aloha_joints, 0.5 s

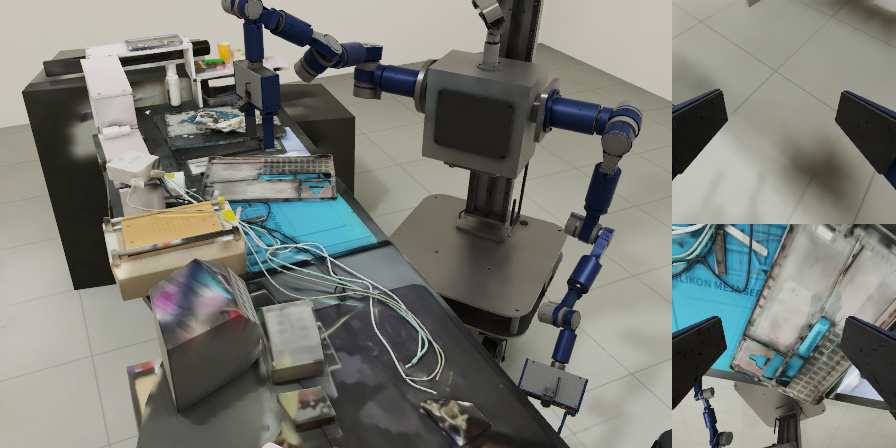R joints 13 91 137 -29 -52 119 7, 592 -382 159, 5 4 -100, -48 -88 -6, 86. L joints -80 -94 97 -76 24 22 -25, 561 387 -487, 72 1 -69, 3 -100 2, 86. Torso joints 201. Base. Head -58 29. Camera 1790 512 865, -73 -42 -54, -50 87 0
[-1.404, -1.639, 1.700, -1.322, 0.419, 0.382, -0.437, 1.00, 0.219, 1.581, 2.384, -0.498, -0.906, 2.071, 0.128, 1.00, 0.201, 0.000, 0.000, 0.000, -1.019, 0.498]

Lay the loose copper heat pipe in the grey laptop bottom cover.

[-1.404, -1.639, 1.700, -1.322, 0.419, 0.382, -0.437, 1.00, 0.049, 1.279, 2.483, -0.900, -1.105, 2.092, -0.087, 1.00, 0.201, 0.000, 0.000, 0.001, -1.019, 0.499]
